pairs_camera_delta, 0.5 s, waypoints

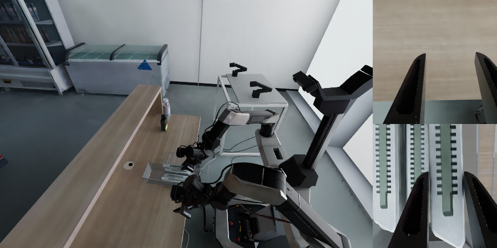R -20 237 919, -62 54 56, 15 -62 77, 23. L -44 356 721, -70 47 53, 17 -62 77, 33. Camera 864, 0 -78 -62

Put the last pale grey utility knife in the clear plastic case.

R: position x=-2 y=+21 z=-8 rotation rx=+0.1 ry=+0.4 rz=+0.1 grip=-23 | L: position x=+0 y=+0 z=+0 grip=+1
